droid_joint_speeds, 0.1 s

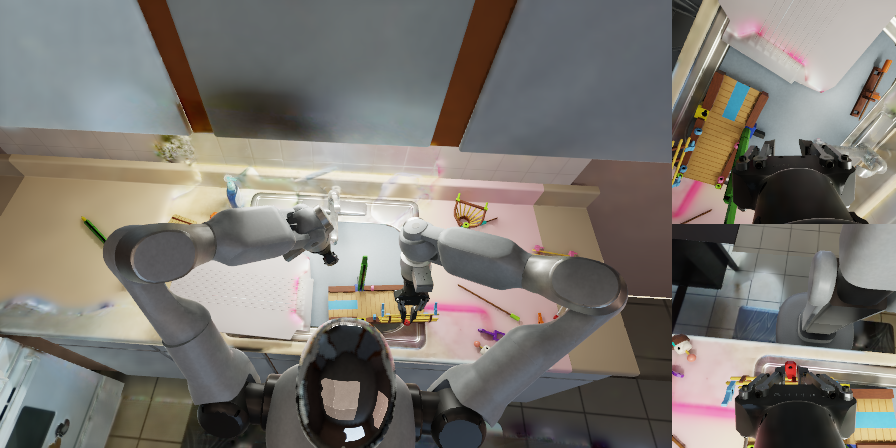R joints -111 -54 73 117 32 43 -72, 257 -175 151, -37 -3 -93, -9 100 0, 17. L joints 97 69 -63 -116 49 -38 -1, 427 49 183, 23 -19 -95, 83 55 9, 36. Camera -95 11 1228, 52 3 -85, 6 -100 1

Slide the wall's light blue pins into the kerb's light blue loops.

[0.00, 0.00, 0.00, 0.00, 0.00, 0.00, 0.00, 1.00, -0.14, 0.16, 0.14, -0.09, -0.92, 0.14, 0.42, 0.64]
